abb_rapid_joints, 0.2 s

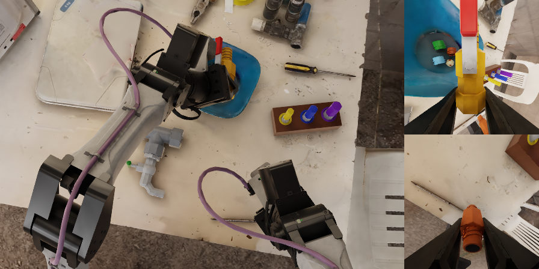R joints 27 80 48 -48 7 -18, 237 -130 90, 21 -3 -98, 69 -70 17, 33. L joints -17 118 88 -32 26 -40, 452 20 113, 29 -54 -79, 19 -78 60, 40. Camera 142 12 990, 23 4 -97, 17 -99 0
T_ROB_R: MoveAbsJ [27.4,80.2,48.3,-48.1,7.2,-18.1], vmax, fine, tool0;
T_ROB_R: g_MoveTo 33.0;
T_ROB_L: MoveAbsJ [-16.7,117.6,88.2,-32.1,25.9,-40.0], vmax, fine, tool0;
T_ROB_L: g_MoveTo 40.0;

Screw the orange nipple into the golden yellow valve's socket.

T_ROB_R: MoveAbsJ [31.1,80.1,45.5,-32.7,13.8,-27.3], vmax, fine, tool0;
T_ROB_R: g_MoveTo 0.0;
T_ROB_L: g_MoveTo 0.0;
